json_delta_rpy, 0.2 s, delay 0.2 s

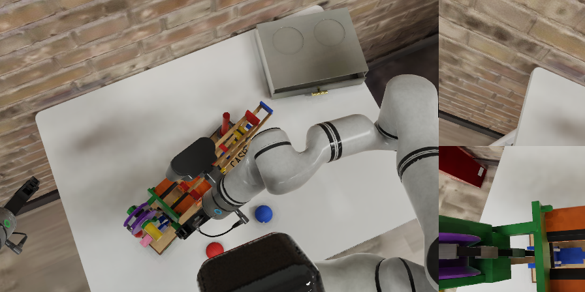R 206 66 133, -4 53 -85, 35 -79 -51, 13. L 399 315 175, 55 -15 -82, 26 -90 34, 20. Camera 116 27 990, 25 -11 -96, -39 -92 0

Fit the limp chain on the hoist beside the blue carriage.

{"right": {"position": {"x": 0.6, "y": -1.4, "z": -6.3}, "grip": 0.00}}
